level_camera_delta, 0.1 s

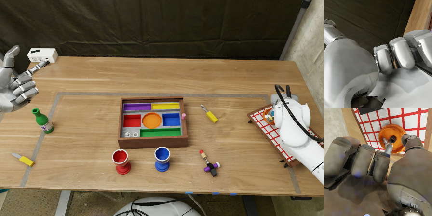R 439 773 528, 26 96 -10, -59 8 -80, 23, tips -62 -148 226, -59 -180 227, -31 -147 129, -10 -149 125, 9 -156 118. L -355 447 497, 75 -40 53, 15 88 45, 95, tips -64 112 217, -67 226 217, -20 150 122, 1 151 118, 20 157 110. Camera 889, 0 80 59, 100 0 0

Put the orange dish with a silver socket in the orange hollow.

R499516499499500500503t500500500i500500500 L500500500500500500501
